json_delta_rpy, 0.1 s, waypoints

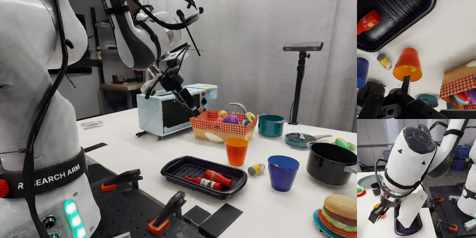R 463 85 179, 44 -29 -85, 51 86 -3, 88. Camera -70 -396 360, 66 70 -27, 71 -70 -4

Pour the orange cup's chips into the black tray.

{"arm": {"position": {"x": 31.3, "y": -37.0, "z": -42.0}, "rotation": {"roll": -4.2, "pitch": -8.2, "yaw": -11.2}}}
